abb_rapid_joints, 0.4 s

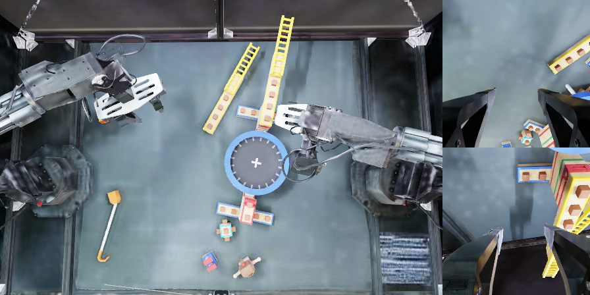R joints -18 -11 23 -16 76 -92, 151 -196 171, 27 -7 -96, 21 98 -1, 44. L joints 35 -7 19 -9 73 -76, 155 169 175, -8 -16 -98, 38 -92 12, 48. Camera 0 -7 853, 11 1 -99, 0 -100 -1
T_ROB_R: MoveAbsJ [-18.4,-10.7,22.9,-16.4,75.7,-91.6], vmax, fine, tool0;
T_ROB_R: g_MoveTo 44.0;
T_ROB_L: MoveAbsJ [35.1,-6.7,18.8,-9.5,72.7,-75.8], vmax, fine, tool0;
T_ROB_L: g_MoveTo 48.0;

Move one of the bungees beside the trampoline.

T_ROB_R: g_MoveTo 45.3;
T_ROB_L: MoveAbsJ [41.7,-10.3,23.9,-7.0,72.7,-68.8], vmax, fine, tool0;
T_ROB_L: g_MoveTo 49.2;
